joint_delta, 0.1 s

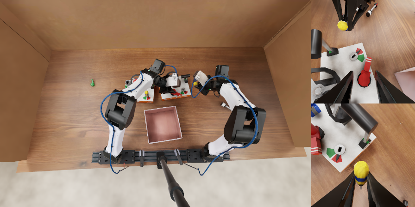R joints -8 103 66 -29 -25 -57, 407 -235 96, 42 37 -83, 78 -61 12, 22. L joints -29 127 96 -35 45 60, 379 -90 106, -10 -76 -64, -99 13 -1, 39. Camera 31 33 899, 31 -1 -95, -2 -100 0

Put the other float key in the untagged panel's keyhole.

R486421404633386586478 L500500500500500500501
